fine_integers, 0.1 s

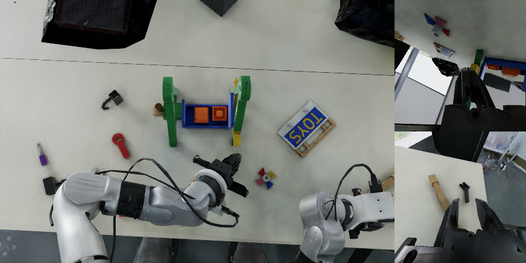R 195 -353 44, 2 -86 -51, -98 -12 17, 29. L 282 -51 62, 66 -48 -58, 36 88 -32, 0. Camera 145 19 834, 24 2 -97, 10 -100 0
19470,-35253,4372,17305,-13820,8141,2930,28206,-5074,6220,2560,22381,-5767,0

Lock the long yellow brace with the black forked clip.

19367,-34884,4516,17332,-13768,8032,2878,28211,-5082,6221,2555,22379,-5771,0
